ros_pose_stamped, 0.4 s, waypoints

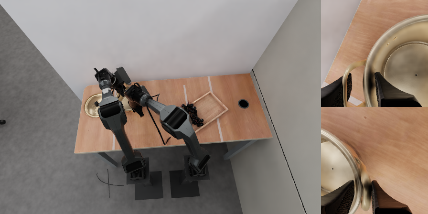R 314 157 77, 14 7 -99, -86 -48 -16, 23. L 461 240 66, 28 -23 -93, -87 -47 -14, 32. Camera -161 18 995, 46 0 -89, -4 -100 -2
right_pose: {position: {x: 0.3136, y: 0.1569, z: 0.0767}, orientation: {x: -0.860, y: 0.504, z: -0.043, w: 0.068}}
right_gripper: {position: 0.0235}
left_pose: {position: {x: 0.4607, y: 0.2398, z: 0.0657}, orientation: {x: 0.838, y: -0.514, z: 0.181, w: 0.027}}
left_gripper: {position: 0.0320}

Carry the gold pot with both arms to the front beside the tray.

right_pose: {position: {x: 0.2766, y: 0.1032, z: 0.1097}, orientation: {x: -0.952, y: 0.297, z: -0.021, w: 0.072}}
right_gripper: {position: 0.0128}
left_pose: {position: {x: 0.3736, y: 0.2421, z: 0.1017}, orientation: {x: 0.933, y: -0.310, z: 0.180, w: -0.017}}
left_gripper: {position: 0.0136}
